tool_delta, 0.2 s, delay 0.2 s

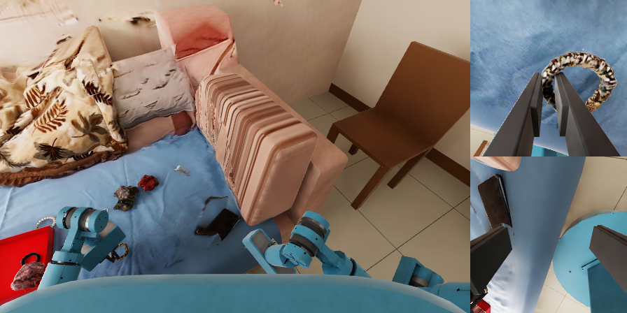R 77 739 250, -18 93 32, 65 36 -67, 72. L -422 833 274, 0 100 0, 55 0 83, 11. Base. Camera 859, 1 74 68, 100 -1 0

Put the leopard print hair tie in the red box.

R500500500500500500500 L500502486500500500489 B500500500
